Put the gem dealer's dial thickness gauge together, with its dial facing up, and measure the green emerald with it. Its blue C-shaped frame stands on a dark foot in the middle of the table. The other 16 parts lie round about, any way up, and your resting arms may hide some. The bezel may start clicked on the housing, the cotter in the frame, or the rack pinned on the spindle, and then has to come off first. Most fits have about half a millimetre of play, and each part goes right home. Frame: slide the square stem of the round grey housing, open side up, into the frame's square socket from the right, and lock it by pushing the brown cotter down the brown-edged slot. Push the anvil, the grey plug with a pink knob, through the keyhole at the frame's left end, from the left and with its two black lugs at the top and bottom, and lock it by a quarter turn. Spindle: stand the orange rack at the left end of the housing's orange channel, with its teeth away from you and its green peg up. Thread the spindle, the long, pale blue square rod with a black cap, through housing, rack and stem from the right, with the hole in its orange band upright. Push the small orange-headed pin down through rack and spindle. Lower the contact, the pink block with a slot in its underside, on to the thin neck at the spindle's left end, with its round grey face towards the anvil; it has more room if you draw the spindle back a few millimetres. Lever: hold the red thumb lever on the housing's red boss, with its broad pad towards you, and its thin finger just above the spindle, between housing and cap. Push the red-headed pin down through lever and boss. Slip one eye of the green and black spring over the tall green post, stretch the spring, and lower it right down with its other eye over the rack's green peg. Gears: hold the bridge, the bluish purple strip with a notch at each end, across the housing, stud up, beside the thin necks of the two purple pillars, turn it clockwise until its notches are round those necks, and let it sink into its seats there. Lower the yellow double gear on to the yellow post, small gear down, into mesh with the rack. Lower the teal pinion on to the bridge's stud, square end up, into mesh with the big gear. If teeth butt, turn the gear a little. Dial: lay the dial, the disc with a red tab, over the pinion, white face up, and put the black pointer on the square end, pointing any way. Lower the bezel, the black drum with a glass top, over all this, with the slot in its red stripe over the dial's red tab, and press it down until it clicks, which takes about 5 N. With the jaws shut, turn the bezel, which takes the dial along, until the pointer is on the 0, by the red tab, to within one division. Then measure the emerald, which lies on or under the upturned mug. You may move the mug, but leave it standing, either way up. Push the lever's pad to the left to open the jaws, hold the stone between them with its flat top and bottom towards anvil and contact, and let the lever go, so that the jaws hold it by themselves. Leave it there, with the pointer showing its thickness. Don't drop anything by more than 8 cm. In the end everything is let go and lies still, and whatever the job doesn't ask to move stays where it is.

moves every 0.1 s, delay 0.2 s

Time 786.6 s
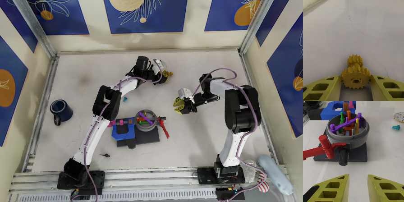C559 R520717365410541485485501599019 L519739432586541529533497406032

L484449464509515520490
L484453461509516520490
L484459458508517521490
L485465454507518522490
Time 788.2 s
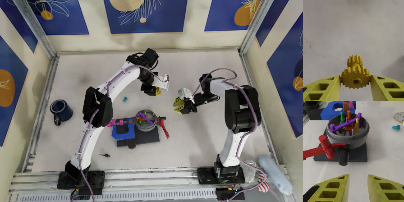C559 R520717365410541485485501599019 L501719390535594503472514405032

L474464455506517522490
L471469454504516523490
L470473455503516523490
L473477465502512518490
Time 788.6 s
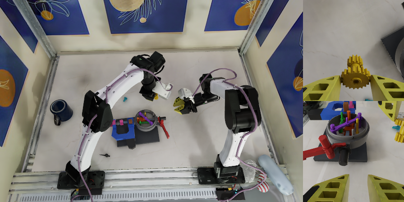C559 R520717365410541485485502599019 L498713381519598506458514410032

L474477468502511516490
L475476471503510515490
L476475471503510514490
L479475473502509512490
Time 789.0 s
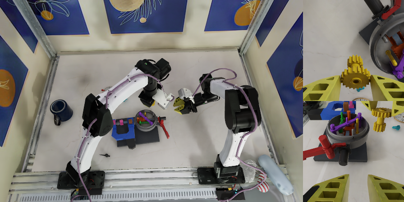C559 R520717365410541485485502599019 L495712372503600506446507416032

L481480478502507509490
L481484482501506508490
L482487484501505507490
L486487486501506505490
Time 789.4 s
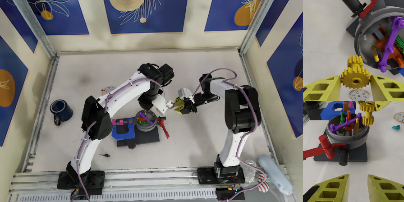C559 R520717365410541485485502599019 L491711366492599509440502420032

L488486486502506504490
L491485487502506503490
L493483490503505502490
L494482492503504501490
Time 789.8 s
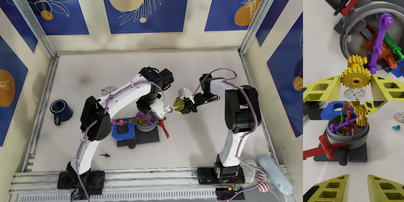C559 R520717365410541485485502599019 L488713363486599508438497421032

L494482492502504501490
L494481492501504500490
L494480492501504500490
L494480492501504500490
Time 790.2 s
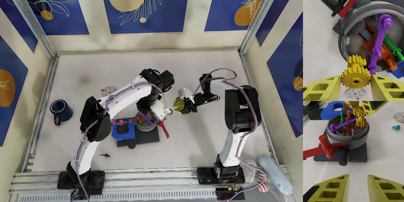C559 R520717365410541485485502599019 L488714363485598509437498422032

L494482492501503501490
L493489493
L494496495498501503490
L495501498
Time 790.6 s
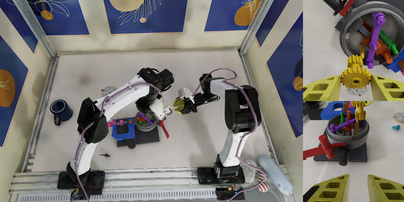C559 R520717365410541485485502599019 L488709362487598512435501424032

L498501500
L500501502
L501501503
L502501503
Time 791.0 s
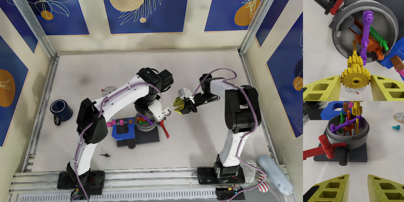C559 R520717365410541485485502599019 L487709360485598510435498424032

L502502503
L501503502
L501503502
L501504502
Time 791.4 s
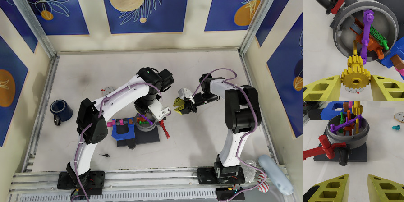C559 R520717365410541485485502599019 L487708361485598511435498424032

L501504501
L501504500
L501504500
L500503500
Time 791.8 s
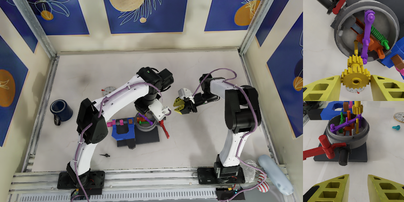C559 R520717365410541485485502599019 L487708361486598511435499424032

hold
hold
hold
L500501500
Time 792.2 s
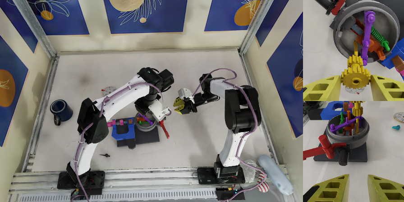C559 R520717365410541485485502599019 L487709361485598511435498424032

L500502501501500499490
L500503500
L499504499
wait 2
L501497501
L500496501
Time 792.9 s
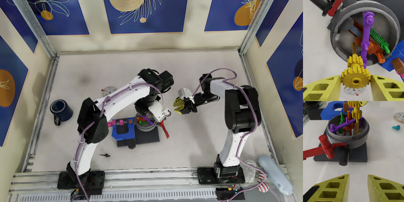C559 R520717365410541485485502599019 L487711360484598510435497424032

L500496500
L500495500
L500494500
L500493500
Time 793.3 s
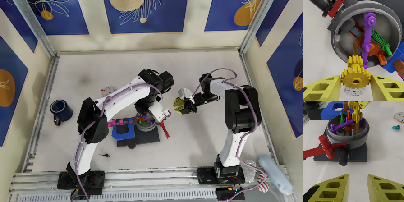C559 R520717365410541485485502599019 L487712361484598510435497424032

L500495500
L500498500
hold
hold
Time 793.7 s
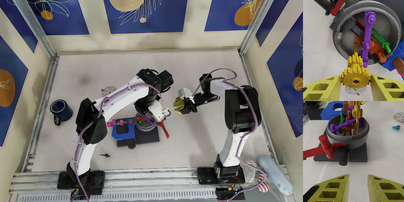C559 R520717365410541485485502599019 L487710361486598511435499424032

hold
L499502500498500501490
L499503500497500500490
L499504500497500500490
L500505500496500500490
L500506500497500500490
L500508501
L500509500
L501511500
L500512499497500501490
L500512499497500501490
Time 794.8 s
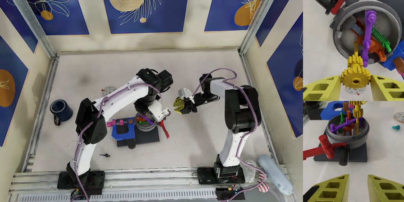C559 R520717365410541485485502599019 L487710361486598511435499424032

L500511499497500500490
L500510499497500500490
L500509500497500500490
L501507500
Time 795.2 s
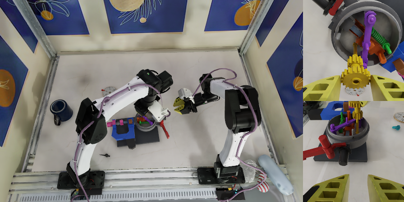C559 R520717365410541485485502599019 L486711361485598511435499424032

L501507500
L501507500
L501507499
L501506499
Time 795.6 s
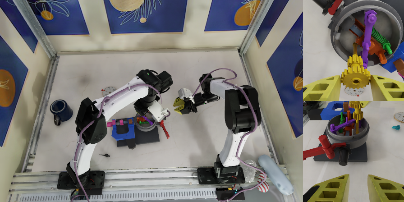C559 R520717365410541485485502599019 L486711361485598511435499424032

L501506499
L500506499
L500505499
L500504500
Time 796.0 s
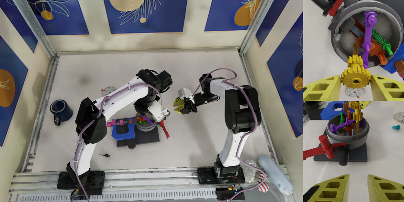C559 R520717365410541485485502599019 L486712361486599510435498424032

L500502500
hold
hold
hold
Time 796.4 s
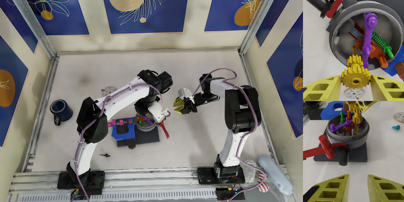C559 R520717365410541485485502599019 L486713361485598509435497424032

L500500500
L501501501501501499490
L501503501
L501503502
L501502502
L502502501
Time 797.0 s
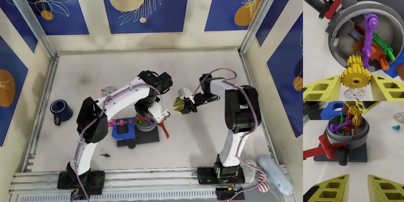C559 R520717365410541485485502599019 L486715361485598508434496425032

L501503501
L501503501
L501503501
L502502501501501499490
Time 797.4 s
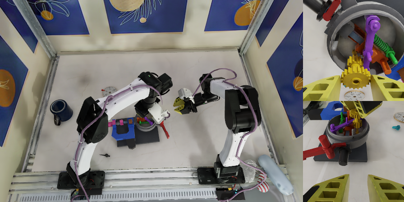C559 R520717365410541485485502599019 L486717361485598508434496425032

L501502501
L500502500
hold
hold
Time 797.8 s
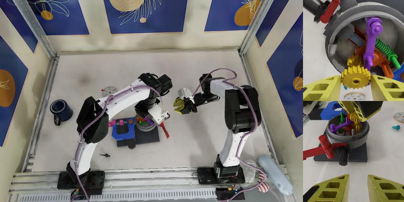C559 R520717365410541485485502599019 L486718361485598508434496425032

L500496500
L500495500
L500495500
L500495500
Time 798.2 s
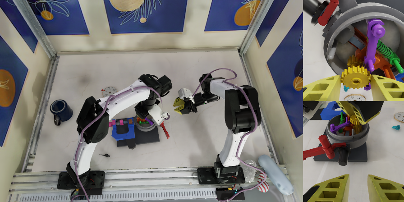C559 R520717365410541485485502599019 L486720361485598508434496425032

L500495500
L500495500
L500495500
L500495500
L500495500
L500496500
L500496500
L500497500
L500497500
L500498500
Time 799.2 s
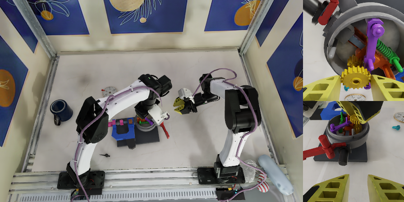C559 R520717365410541485485502599019 L486719361485599509434497425032

hold
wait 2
L500499500500501501508
hold
hold
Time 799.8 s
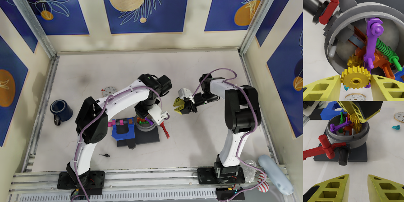C559 R520717365410541485485502599019 L486719361486599509434497425032

hold
hold
L500499500500500500514
L500499500500500500510
L500500500499500500505
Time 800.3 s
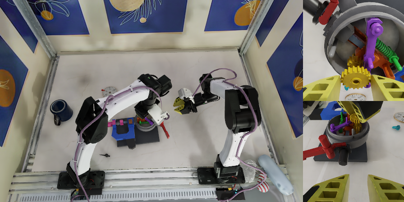C559 R520717365410541485485502599019 L486719361486599509433497426035

hold
hold
L500502499
L500503499
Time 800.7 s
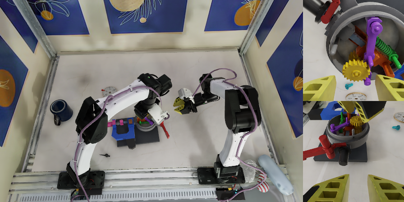C559 R520717365410541485485502599019 L487718361486599509433497426044

L500503500
L500503500
L500503500
L500503500
L500502500
L500502500
L500502500
L500502500
L500502500
L500502500
L500502500
L500502500
L500502500
L500494500
L500485500
L497479503500495500500
L493479505499490500500
L486491508498483501500
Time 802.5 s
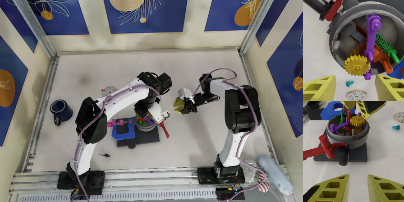C559 R520717365410541485485502599019 L487715362487599510433499426044

L482502510498477500500
L481510511498473500500
L483512512498471499500
L485514512498470498500
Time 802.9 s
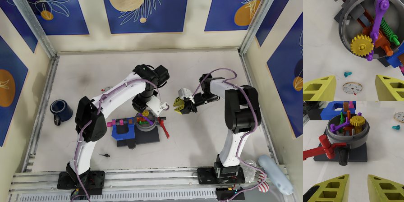C559 R520717365410541485485502599019 L484709365488599510443501418044

L486514513498470498500
L487513514499470497500
L488513515500470497500
L489513516501470496500
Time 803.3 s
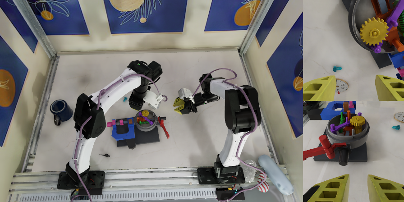C559 R520717365410541485485502599019 L479712369487599506464501407044

L490514517501470496500
L492515518502470496500
L492517519502470496500
L492518520502470496500
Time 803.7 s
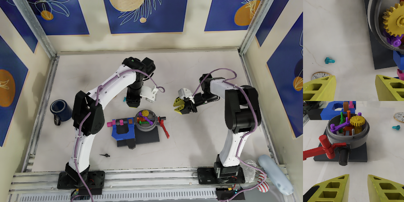C559 R520717365410541485485502599019 L473714374488599501493501400044

L492518521502469495500
L492518522502469495500
L492518522503469495500
L493518522503470495500
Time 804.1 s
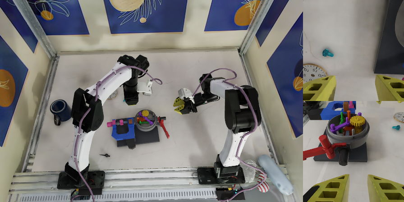C559 R520717365410541485485502599019 L469718379490600499521501402044

L493518522503470495500
L493520522503470495495
L492521522503469496495
L493521521503471496500
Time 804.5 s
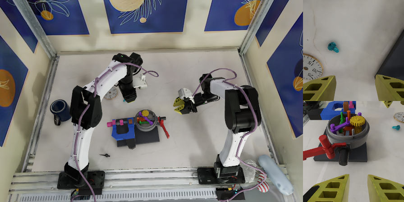C559 R520717365410541485485502599019 L464721384494600498546501411042

L494520519502474496500
L496519517502477496500
L499515512502484497500
L500513511502486497500
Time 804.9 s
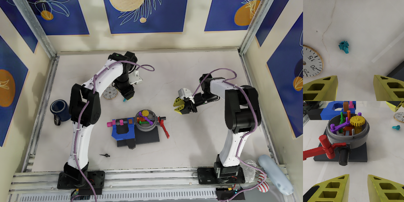C559 R520717365410541485485502599019 L461725388496600498565501424039

L500512510502487498500
L498514511502487498500
L497515511502486498500
L497515511501487498500
